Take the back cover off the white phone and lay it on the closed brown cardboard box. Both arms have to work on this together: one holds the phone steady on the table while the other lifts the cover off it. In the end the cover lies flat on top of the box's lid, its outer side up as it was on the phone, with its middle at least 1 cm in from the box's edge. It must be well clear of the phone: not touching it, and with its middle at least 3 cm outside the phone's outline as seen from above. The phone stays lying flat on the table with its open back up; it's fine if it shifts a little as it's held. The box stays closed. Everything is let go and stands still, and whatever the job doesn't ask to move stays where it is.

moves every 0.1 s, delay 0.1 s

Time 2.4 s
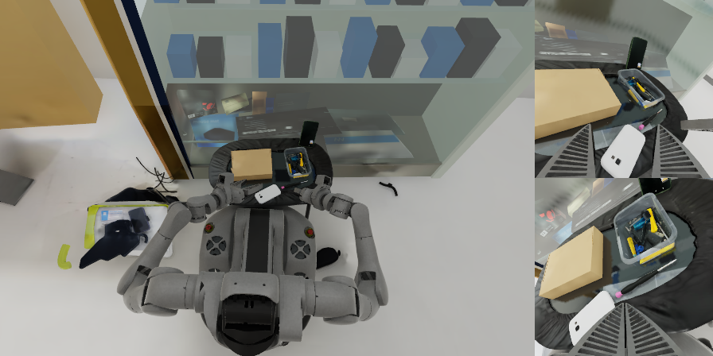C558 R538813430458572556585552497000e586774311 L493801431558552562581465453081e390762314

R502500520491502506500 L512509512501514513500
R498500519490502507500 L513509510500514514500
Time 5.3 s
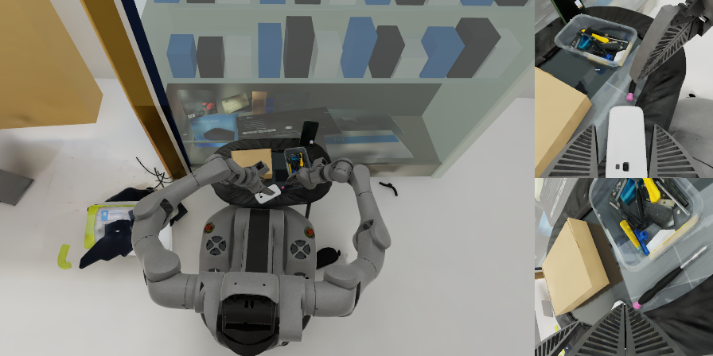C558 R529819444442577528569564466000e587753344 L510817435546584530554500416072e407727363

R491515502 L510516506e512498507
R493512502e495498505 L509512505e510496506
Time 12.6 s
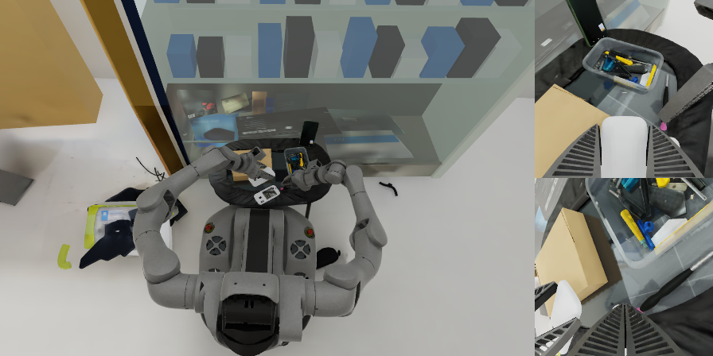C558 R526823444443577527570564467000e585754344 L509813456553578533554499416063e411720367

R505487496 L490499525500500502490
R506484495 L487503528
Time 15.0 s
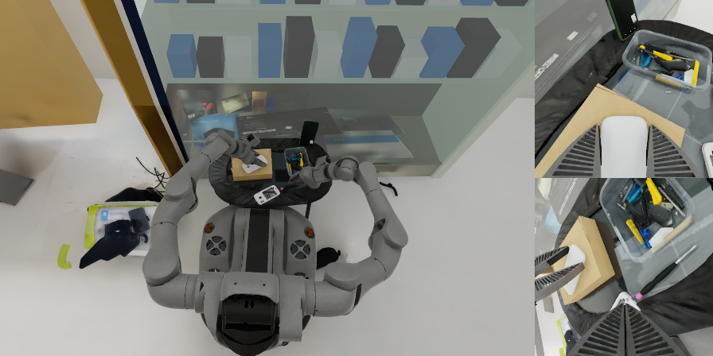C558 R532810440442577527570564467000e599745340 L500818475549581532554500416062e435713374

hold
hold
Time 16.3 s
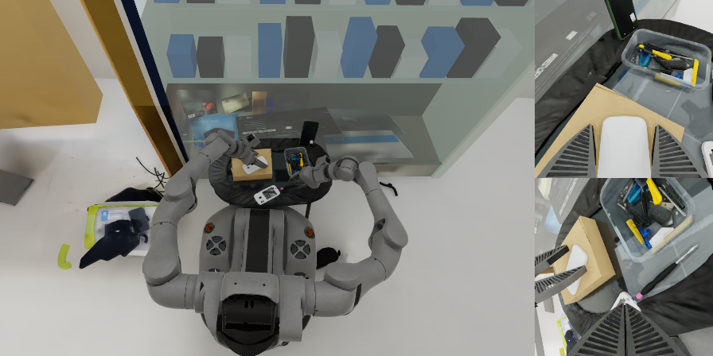C558 R532810440442577527570564467000e599745340 L500818474549581531554500416079e433713374

L491475495
L484465492
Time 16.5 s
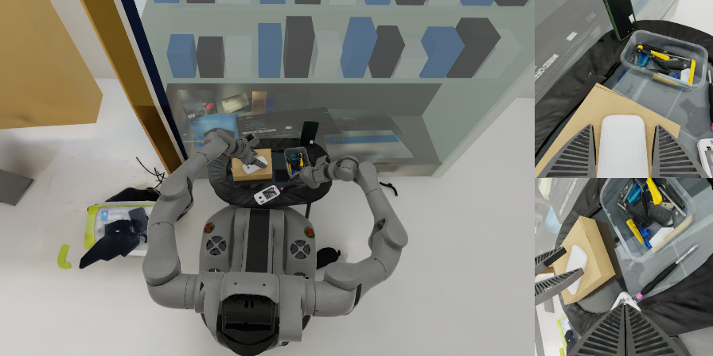C558 R532810440442577527570564467000e599745340 L499815473549582531554500416079e429712373

L481459489
L480460490
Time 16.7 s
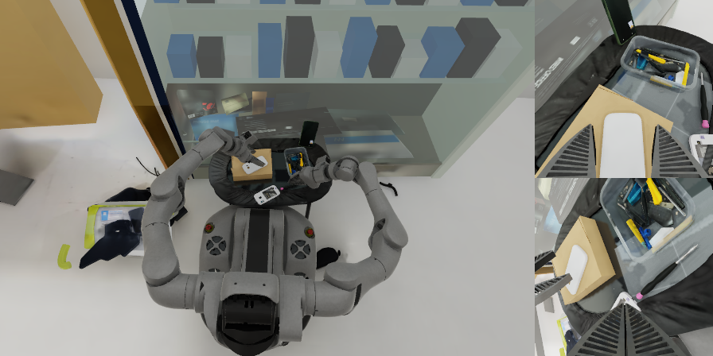C558 R532810440442577527570564467000e599745340 L496808471549581531554500416079e422710372

L482464491
L490478495
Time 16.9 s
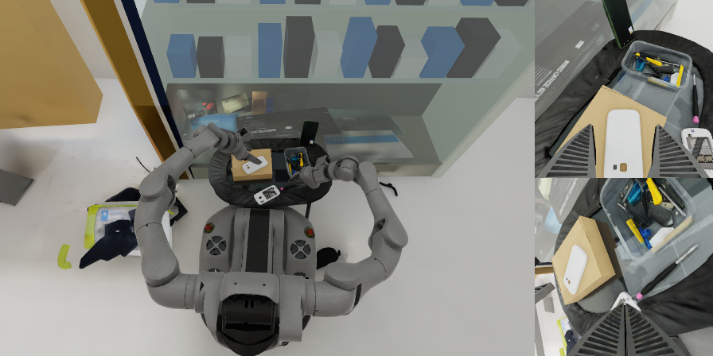C558 R532810440442577527570564467000e599745340 L492801469549582531554500416079e416707371

L496491500
L500498500
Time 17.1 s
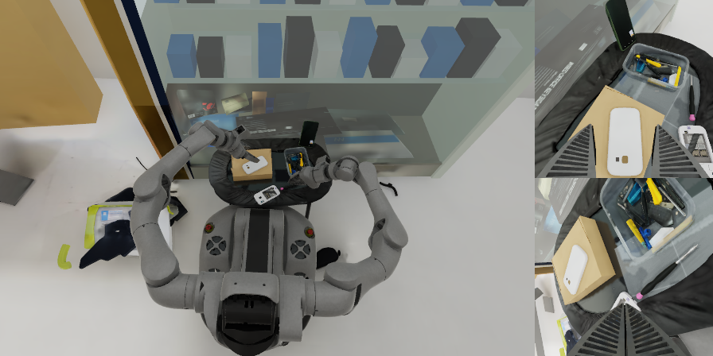C558 R532810440442577527570564467000e599745340 L490797469549582531554500416079e413705370

L501498499
L502498499
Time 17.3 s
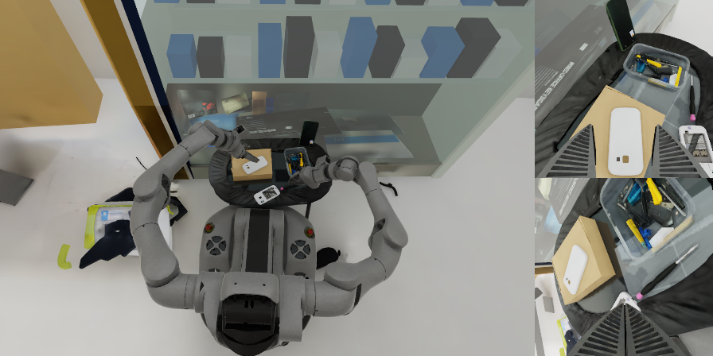C558 R532810440442577527570564467000e599745340 L490797469549582532554500416079e413705370

L502498499
L501499500
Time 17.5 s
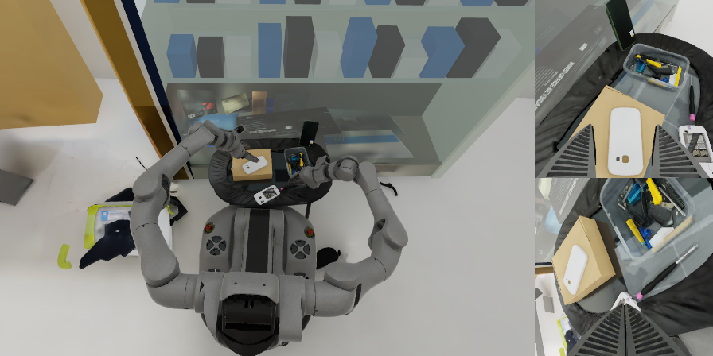C558 R532810440442577527570564467000e599745340 L490797469549581531554500416079e413705370

hold
hold
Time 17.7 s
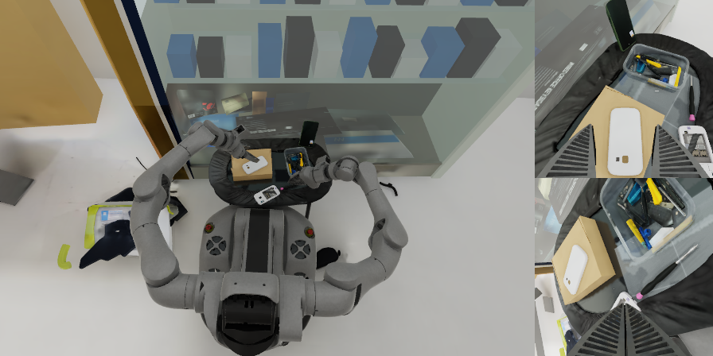C558 R532810440442577527570564467000e599745340 L490797469549581532554500416079e413705370

hold
hold
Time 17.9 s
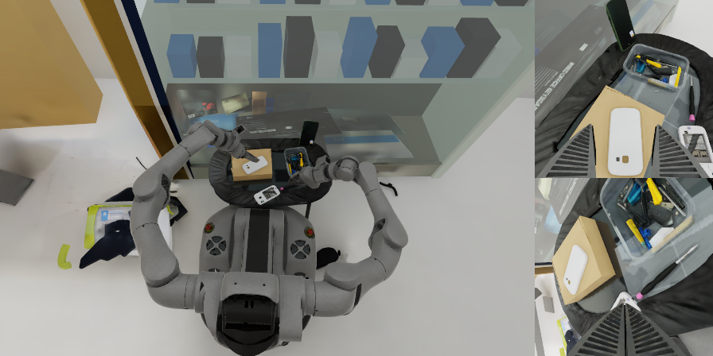C558 R532810440442577527570564467000e599745340 L490797469549581532554500416079e413705370

hold
hold
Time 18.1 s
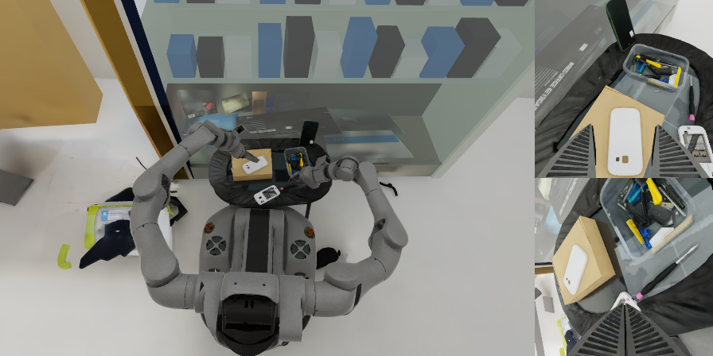C558 R532810440442577527570564467000e599745340 L490797469549581531554500416079e413705370

hold
hold
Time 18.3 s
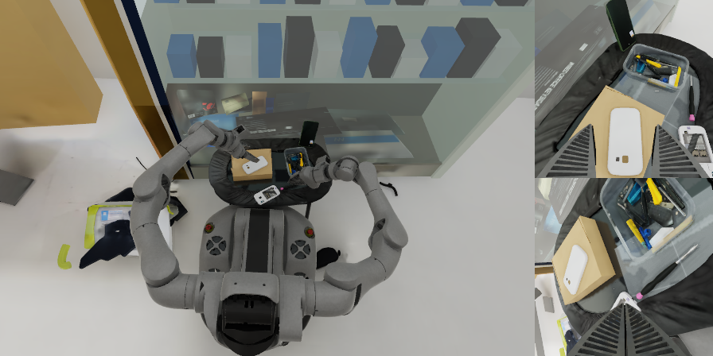C558 R532810440442577527570564467000e599745340 L490797469549581531554500416079e413705370

done
